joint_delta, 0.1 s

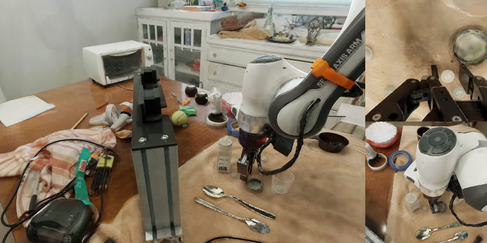R joints 6 17 -4 -140 1 156 2, 487 22 16, 0 0 -100, 1 100 0, 34. Camera 380 542 491, 46 -73 -51, -85 -53 -1

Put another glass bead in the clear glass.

R500505500508500496500501
